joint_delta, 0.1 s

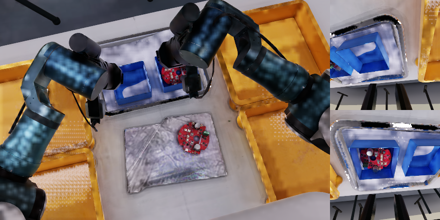R joints -61 -27 31 -89 -30 84 135, 467 -71 152, 37 14 -92, -5 99 13, 27. L joints -55 37 -29 -94 36 80 -116, 461 132 142, 37 -14 -92, 30 95 -3, 27. Camera 63 67 875, 34 -9 -94, -26 -97 0

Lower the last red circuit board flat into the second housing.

R529445435413459559476501 L481536493439534543555501
